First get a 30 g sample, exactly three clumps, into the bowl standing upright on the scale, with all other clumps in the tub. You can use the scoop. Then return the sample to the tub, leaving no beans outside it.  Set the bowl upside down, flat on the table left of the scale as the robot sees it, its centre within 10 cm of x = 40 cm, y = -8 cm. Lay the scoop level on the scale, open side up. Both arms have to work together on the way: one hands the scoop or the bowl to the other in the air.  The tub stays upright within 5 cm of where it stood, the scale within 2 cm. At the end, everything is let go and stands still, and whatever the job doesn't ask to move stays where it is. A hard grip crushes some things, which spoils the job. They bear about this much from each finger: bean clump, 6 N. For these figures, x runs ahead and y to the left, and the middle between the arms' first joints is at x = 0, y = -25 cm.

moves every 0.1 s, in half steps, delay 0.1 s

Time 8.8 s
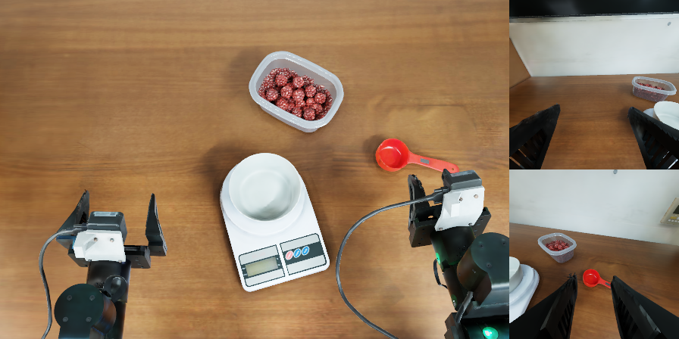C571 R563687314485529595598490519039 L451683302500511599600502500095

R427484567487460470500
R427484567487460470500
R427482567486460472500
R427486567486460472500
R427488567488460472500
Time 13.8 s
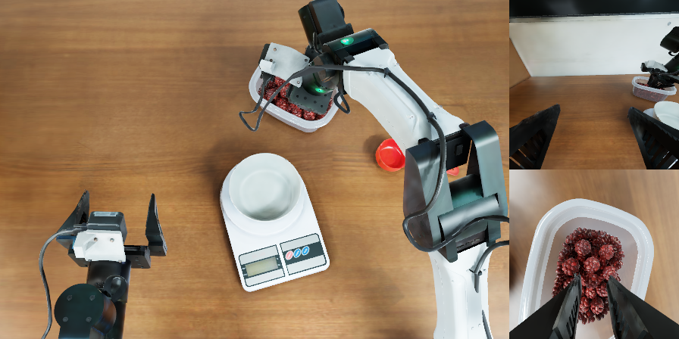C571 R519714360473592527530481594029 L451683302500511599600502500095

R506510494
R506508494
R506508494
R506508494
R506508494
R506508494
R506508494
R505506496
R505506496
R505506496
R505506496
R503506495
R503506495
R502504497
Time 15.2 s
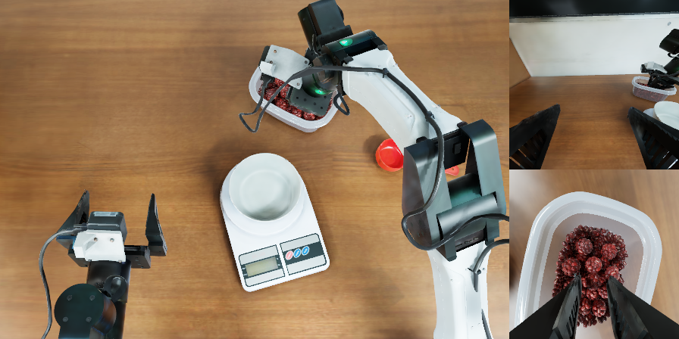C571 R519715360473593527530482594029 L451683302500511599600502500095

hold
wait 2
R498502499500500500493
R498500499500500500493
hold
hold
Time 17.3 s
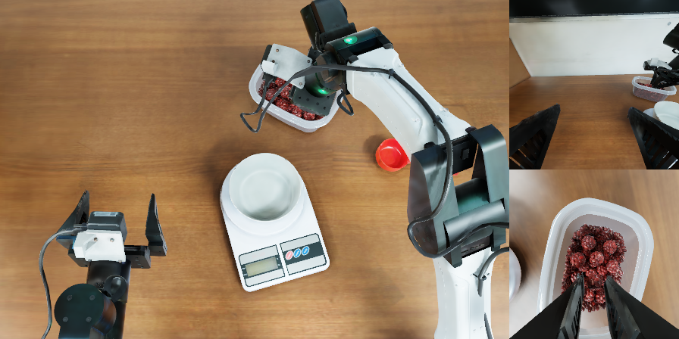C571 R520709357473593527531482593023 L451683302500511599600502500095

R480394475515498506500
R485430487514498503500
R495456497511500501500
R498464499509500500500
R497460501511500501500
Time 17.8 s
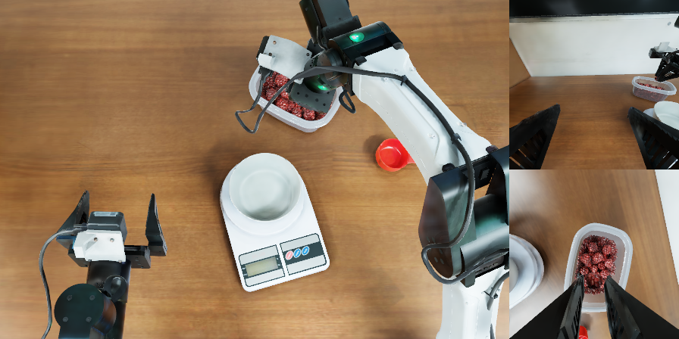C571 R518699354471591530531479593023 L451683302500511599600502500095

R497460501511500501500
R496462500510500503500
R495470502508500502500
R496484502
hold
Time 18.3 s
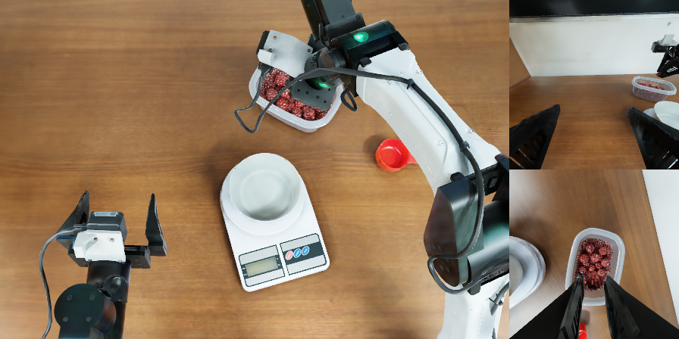C571 R517694354471590533531476592023 L451683302500511599600502500095

hold
hold
R490500481492510498500
R483498458486520497500
R472494436479532493500
R468486427477540492500
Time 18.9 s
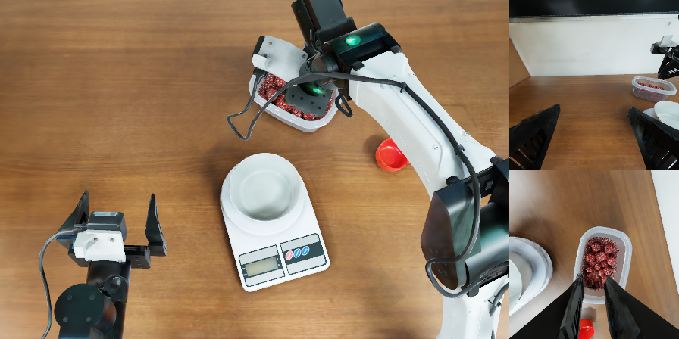C571 R515695349475592529535480592023 L451683302500511599600502500095

R469480429479548493500
R468472438482552495500
R470468439482554495500
R468470438482554495500
R465478436481554494500
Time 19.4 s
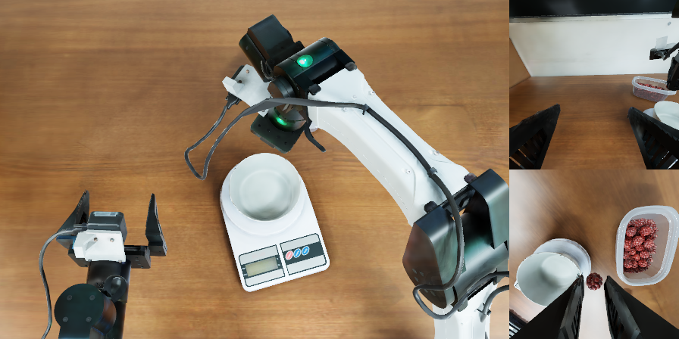C571 R508693330489598515556494583023 L451683302500511599600502500095

R465488436479554493500
R468528447480550491500
R473572459479544488500
R488608477480530486500
R501626487481518485500
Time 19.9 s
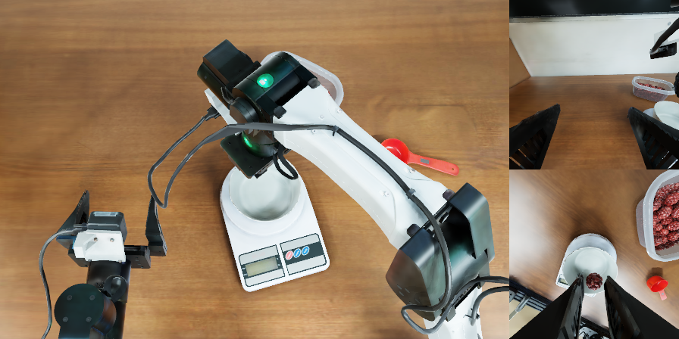C571 R501692318495600506576500565023 L451683302500511599600502500095

R507608492485510487500
R509584492488506489500
R507554495491502492500
R507540495491502492500
R507536495492500493500
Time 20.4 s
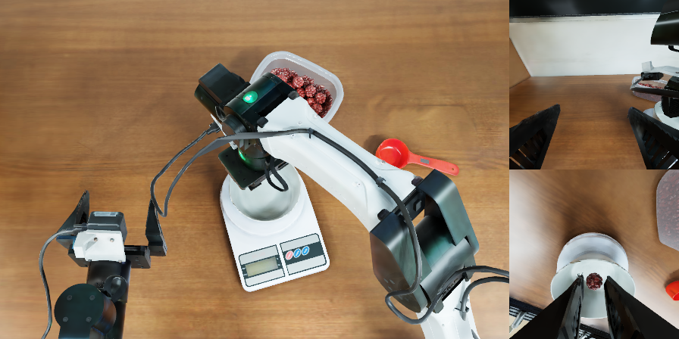C571 R501705317499600502580500561023 L451683302500511599600502500095

R505534496492500493500
R507534495492500493500
R507532495492500493500
R505528496492500493507
R505518496495500497507
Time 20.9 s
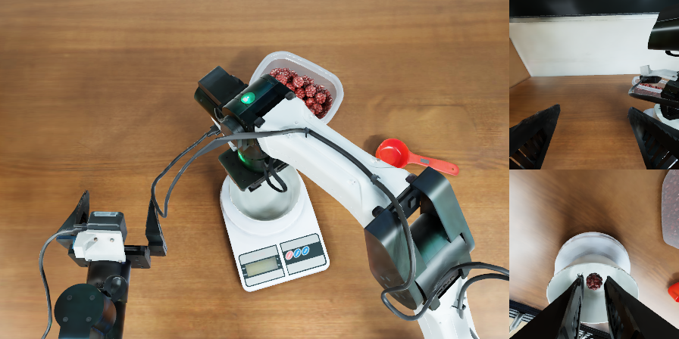C571 R501707317500600500580499561024 L451683302500511599600502500095

R503508499
hold
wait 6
R500470500
R500444500503500502500
R493408512508502509500
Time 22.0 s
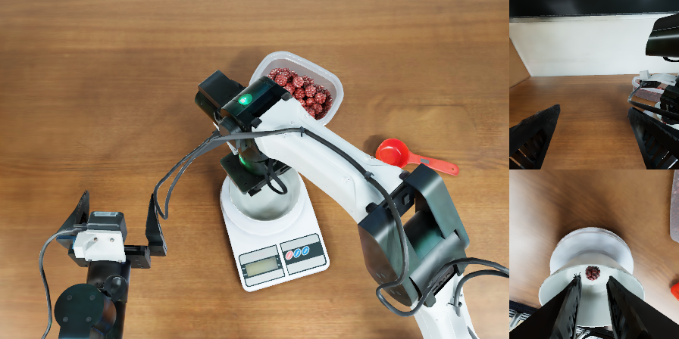C571 R502709315504600497580499561029 L451683302500511599600502500095

R488380525516504516500
R494390559520516521509
R506408591524530527509
R523438610521542528500
R528460613517546526500
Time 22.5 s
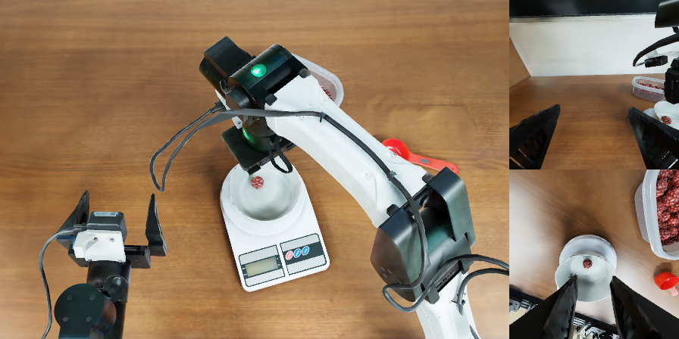C571 R503696323497600502584501554037 L451683302500511599600502500095

R522474611516548525500
R517486611514546524500
R518500609510548522500
R520502610510548522500
R519512608509546521500
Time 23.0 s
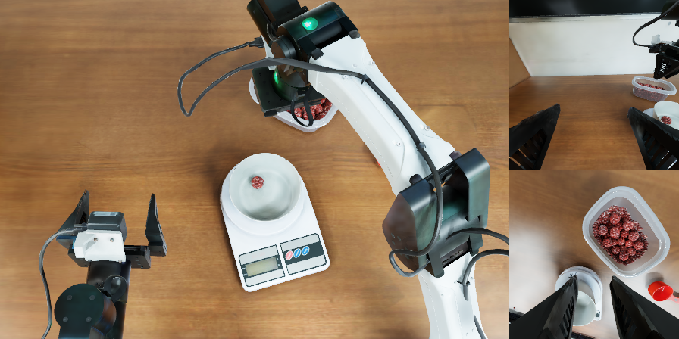C571 R510693346486598515596510527037 L451683302500511599600502500095

R518520602509544521500
R510544572503532515500
R503562543498522508500
R495558520495512504500
R496554507493508501500
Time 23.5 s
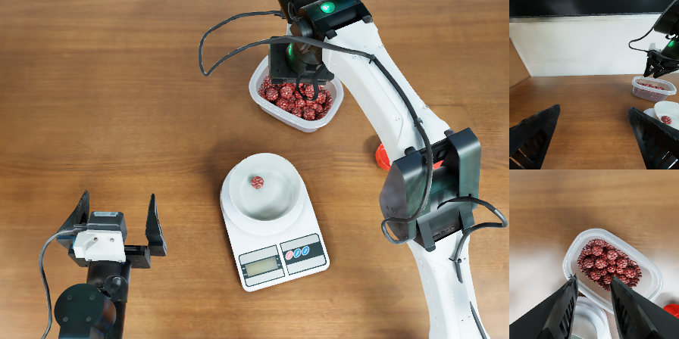C571 R513701362481596522598517507037 L451683302500511599600502500095

R498538503496506500500
R500522504
R498510503
R498506503
R498506503
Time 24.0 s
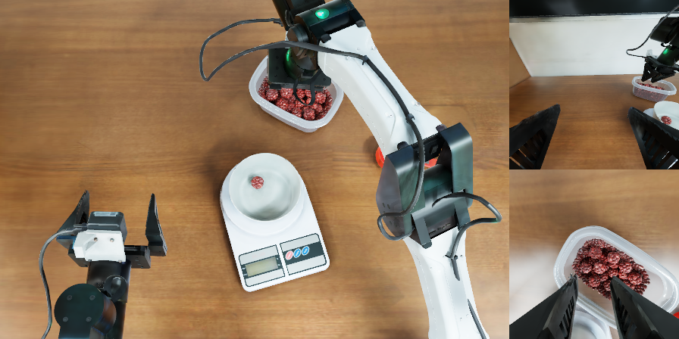C571 R513706362482596520598517505037 L451683302500511599600502500095

R500506504
R501506503
R499506502
hold
hold
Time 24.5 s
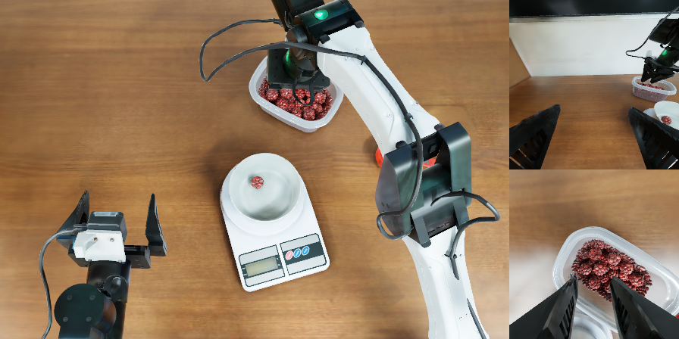C571 R513707362482596520598517503037 L451683302500511599600502500095

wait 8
R499496502
hold
hold
hold
hold
R502504501500500500491
R502510501498500499491
R502512501497500498495
R503518499
R506520497
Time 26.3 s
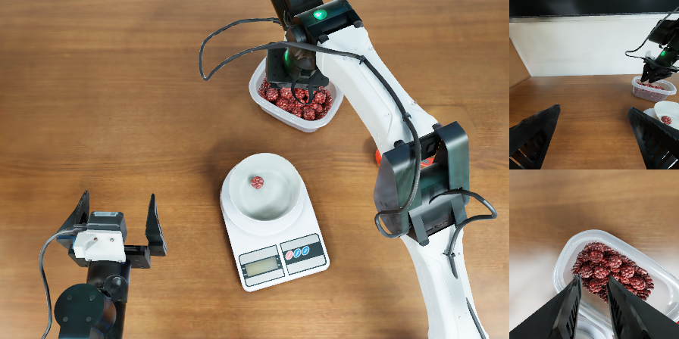C571 R512708363482596520598518503029 L451683302500511599600502500095

R506518497498500496500
R507516495
R508518491495500497500
R507516492495500497500
R507516492496500495500
R507516492496500495500
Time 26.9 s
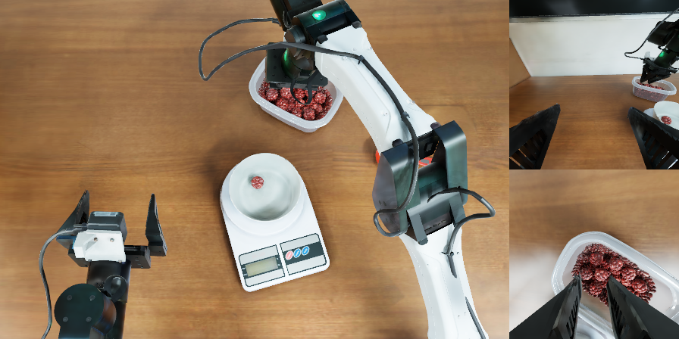C571 R512708364482596521598518503029 L451683302500511599600502500095

R507512492
R507510492
R507510492
R506516494
R506520494495500497500
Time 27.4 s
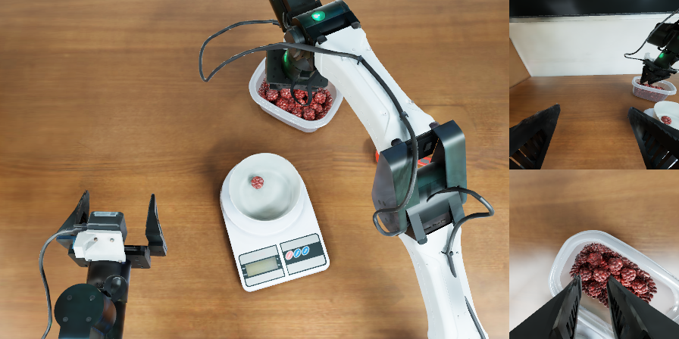C571 R512709363483596520598517503029 L451683302500511599600502500095

R504518498
R502518497
R501516498497500498500
R501512498
R502510501
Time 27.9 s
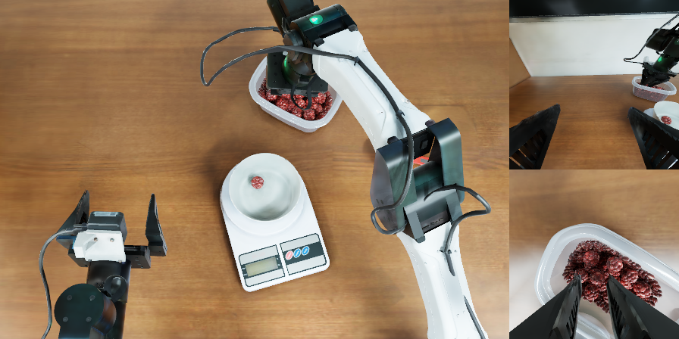C571 R513713362484597517599515503029 L451683302500511599600502500095

R499508502500498500500
R499510502
R499510502
R499510502
R499510502
R500510500
R500510500
R499510497
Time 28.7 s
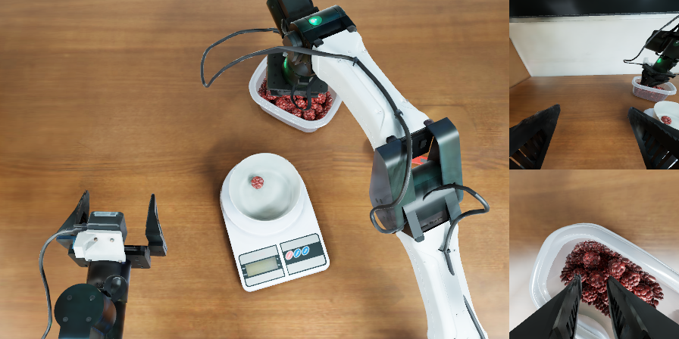C571 R513714362485597517599515503029 L451683302500511599600502500095

R500500500500500500500
R500500500
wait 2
R500500500500500500493
R500500500500500500493
hold
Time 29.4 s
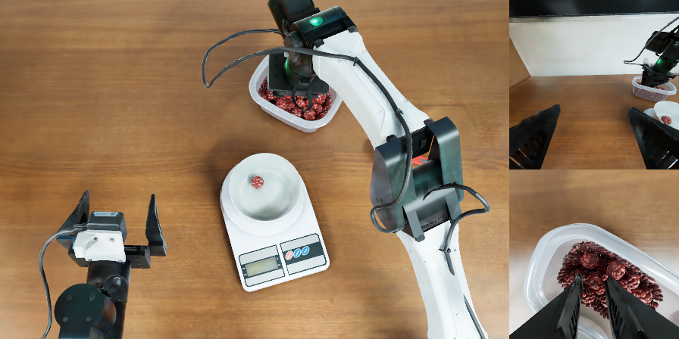C571 R514715363485597517599515502024 L451683302500511599600502500095

R499494502
R499494502
R499494502
R499494502
R499494502
R499494502
R499494502
R499494502
R499494502
R499494502
R499494502
R499494502
R499494502
R499494502
R499494502
R499494502
R499494502
R499494502
R499494502
R499496502
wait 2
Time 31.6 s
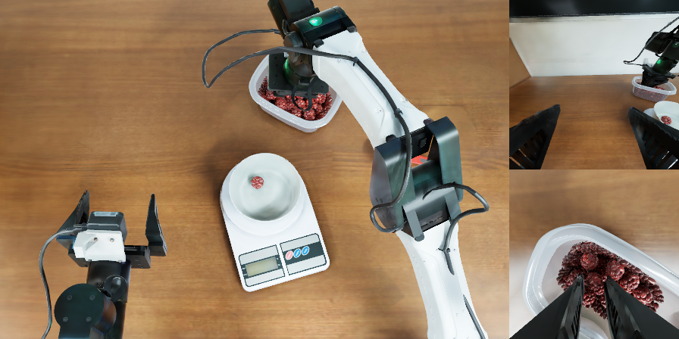C571 R514715363485597517599515502023 L451683302500511599600502500095

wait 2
R499488502502500501500
R499478502503500502500
R498456503509500505500
R497434501510500506500
R498408496515500506500
R498388492518500508500
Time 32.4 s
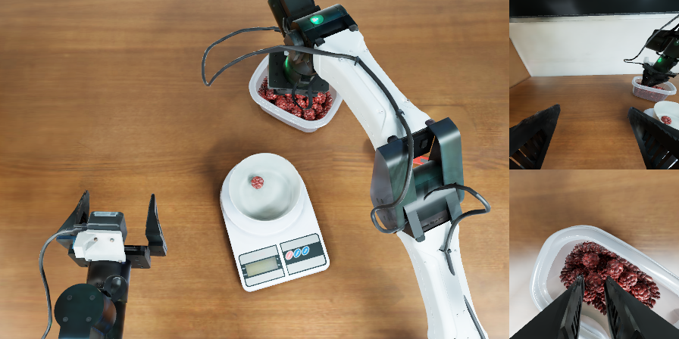C571 R513712363485597518599515502023 L451683302500511599600502500095

R494386474515500506500
R493402452507500504500
R492444457
R492476470
R497496480
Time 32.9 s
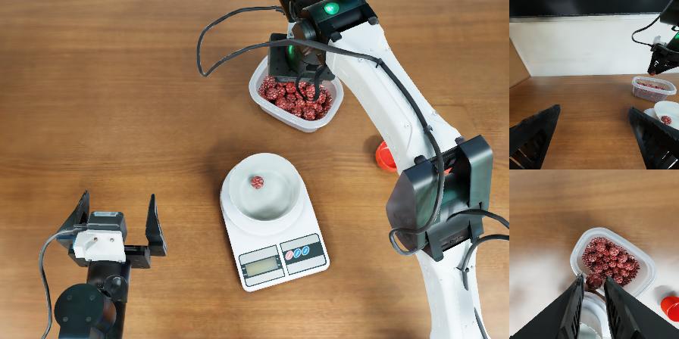C571 R512694359480595526598519505023 L451683302500511599600502500095

R502500485
R501496487
R501494487
R499492490
R498488495
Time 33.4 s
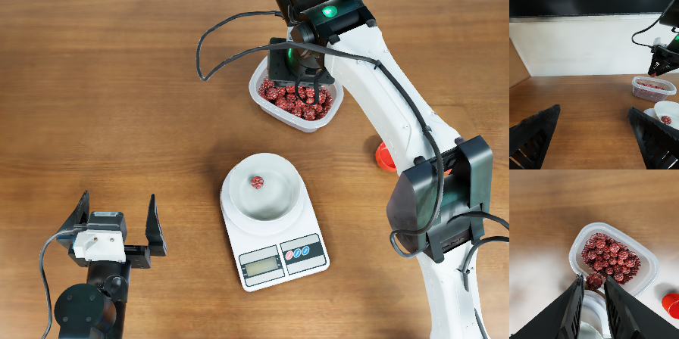C571 R512695358481595524598518504023 L451683302500511599600502500095

R501490498
R502496501
hold
hold
hold
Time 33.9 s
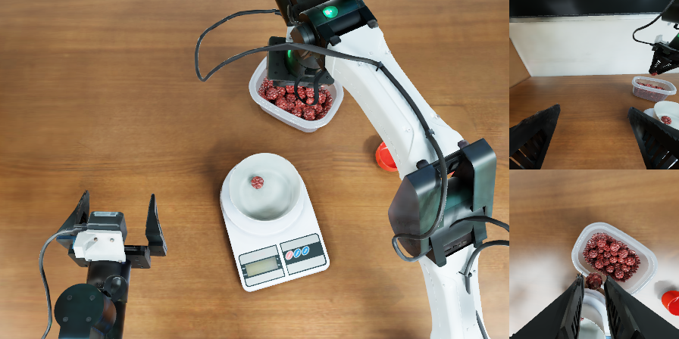C571 R512693357481595525598519504023 L451683302500511599600502500095

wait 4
R496498479497506498500
R490494457493510496500
R480488422485520494500
R473478402485526494500
R472476392483534493500
R475480387482538492500
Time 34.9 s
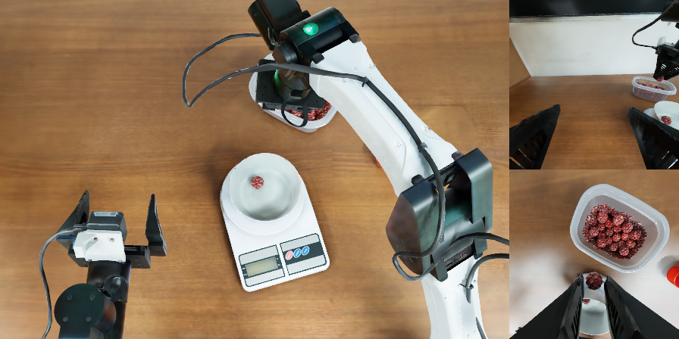C571 R509693343488598516599513495023 L451683302500511599600502500095

R475488387482542492500
R475492387480544491500
R475498389480544491500
R476504392482544492500
R483536424487536495500
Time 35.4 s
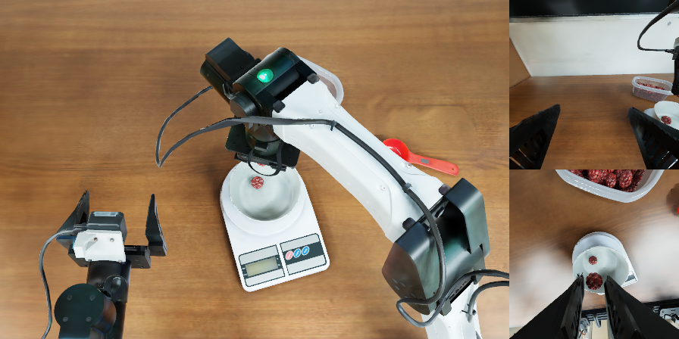C571 R503692318498600503596502474023 L451683302500511599600502500095

R488562452492528498500
R496578479494520499500
R501580487496512500500
R499560493497506501500
R500544491
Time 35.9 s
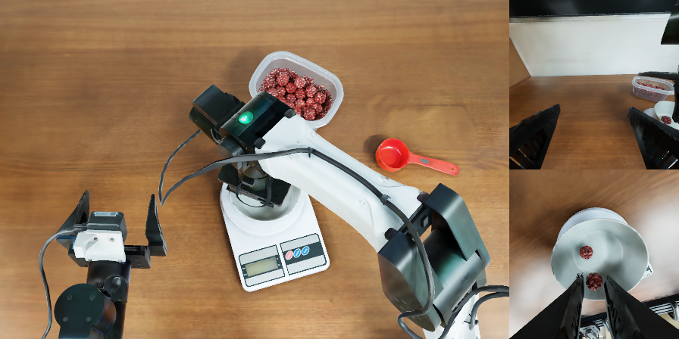C571 R502705310501600499592499461023 L451683302500511599600502500095

R496522495
R496514495
R496510495
R496510495
R495508497
R495508497
R497508498497500501507
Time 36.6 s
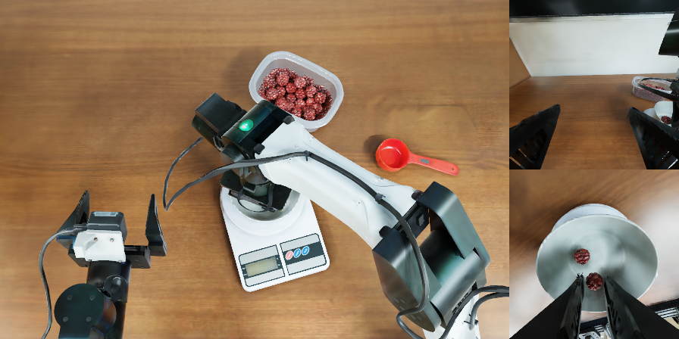C571 R502708309501600499592498460023 L451683302500511599600502500095

R497508498497500501507
R499508497
R499508497
R501508498
R501508498
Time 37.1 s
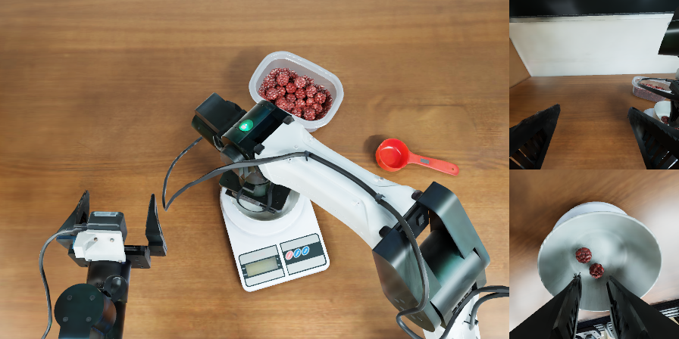C571 R501708309500600498592499460029 L451683302500511599600502500095

R501506498
R501506498
R502506501
R502504501
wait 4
R500470500
R500442500
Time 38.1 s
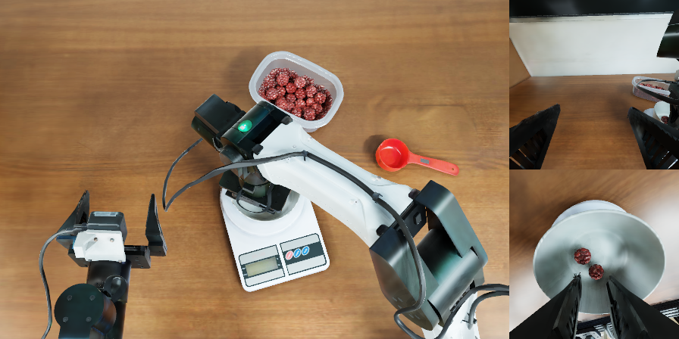C571 R502709309501600497592498460029 L451683302500511599600502500095

R496406516503502502500
R490382529510504506500
R502408573521510507509
R522446611529518505509
R545480639532526500500
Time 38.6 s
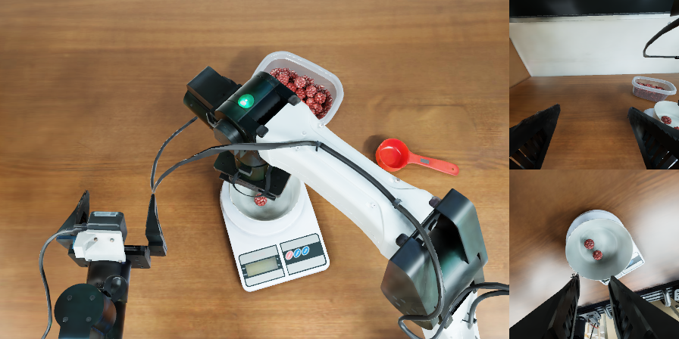C571 R501692312500600500591500459035 L451683302500511599600502500095

R557494650535528495500
R556494652539526497500
R555490651540526495500
R557488650540526495500
R557488650540528495500
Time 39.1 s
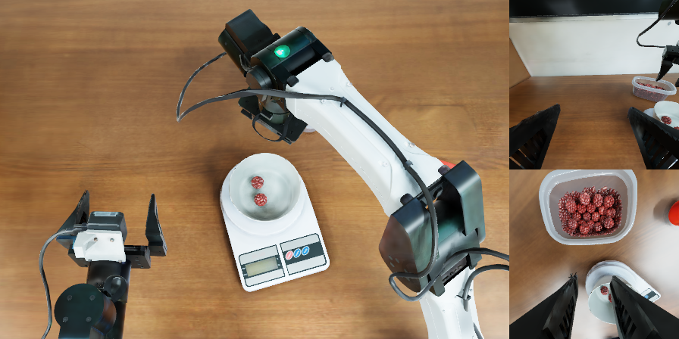C571 R509694341500598520582511444037 L451683302500511599600502500095

R558500641536526493500
R557508634532526493500
R545534595521520491500
R535552564512514491500
R525548533505508491500
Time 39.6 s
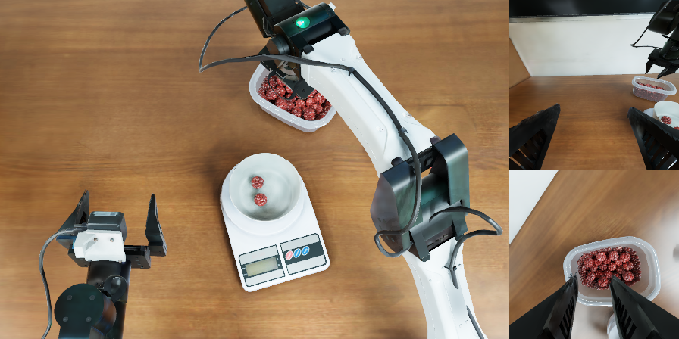C571 R517699365506593537574521436037 L451683302500511599600502500095

R521546516499506490500
R522530510498506492500
R522514510501506494500
R521498512505504496500
R520492514505504496500
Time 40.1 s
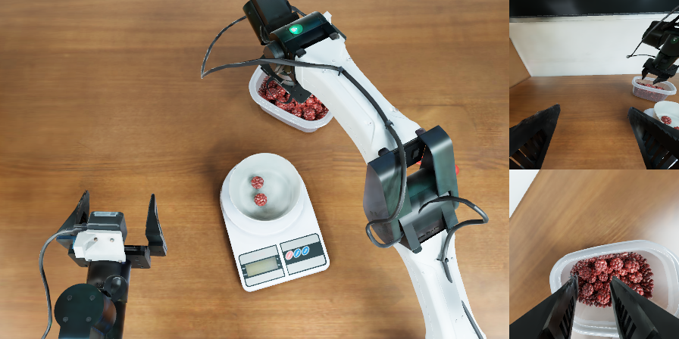C571 R517708367508593536574518435037 L451683302500511599600502500095

R522490510505504496500
R521488512505504496500
R517490510504504498500
R512490507
R504490505
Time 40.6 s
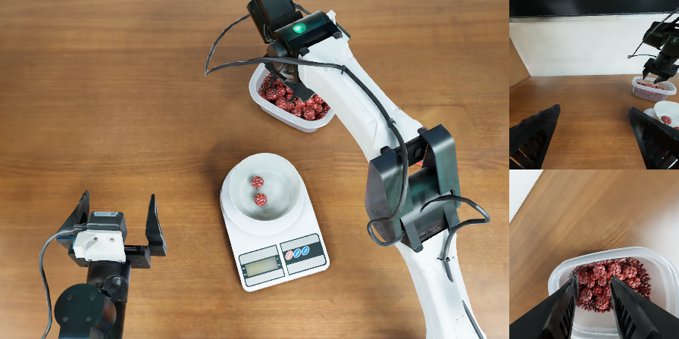C571 R519708368510593536573518434037 L451683302500511599600502500095

R499492502
R497492501
R497492501
R497492501
R497492501
R497492501
R497492501
R497492501
R497492501
R497494501
R497494501
R497494501
R497494501
R497494501
R497494501
R497494501
R499500502500500500495
R499506502500500500495
R499506502
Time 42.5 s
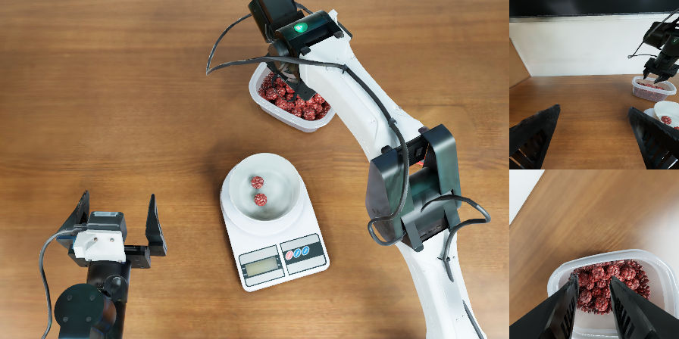C571 R520708368511592537573518434034 L451683302500511599600502500095

R498512503500500500495
R499518502498500499495
R500520500
R501526498
R501532498495500497500
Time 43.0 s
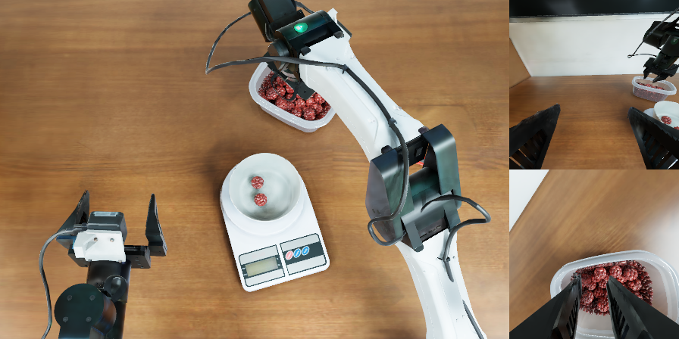C571 R519707369510592538572519434029 L451683302500511599600502500095

R503538495493500496500
R504544493491500495500
R504550493490500494500
R504550493490500494500
R505554491490500494500
R505558491488500493500
R505560491488500493500
R505562491488500493500
R505562491488500493500
R505560491488500493500
R505560491488500493500
R505560491488500493500
R505550491490500494500
